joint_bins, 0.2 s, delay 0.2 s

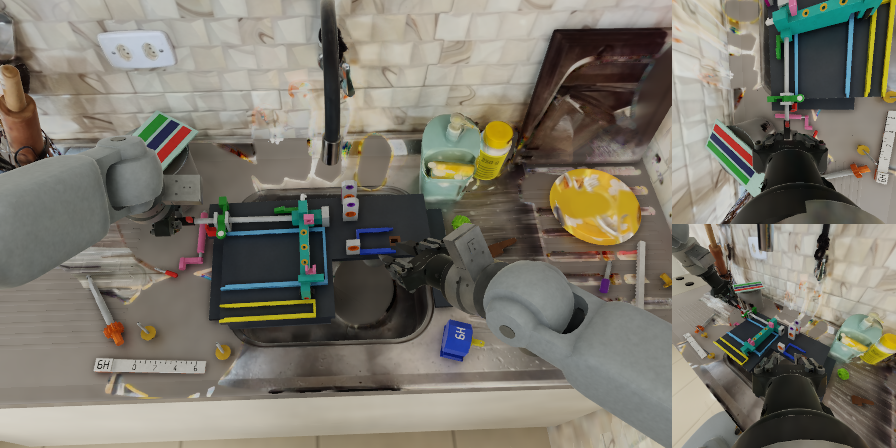R joints -111 -23 71 124 109 -30 12, 496 -166 178, 59 42 -69, 57 -82 0, 34. L joints -65 -72 131 -86 -70 21 35, 608 210 106, 31 3 -95, -95 0 -31, 16. Camera 126 -62 952, 48 -2 -88, -4 -100 0

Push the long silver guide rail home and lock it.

128 128 128 128 128 128 128 86 129 127 127 131 127 127 131 0
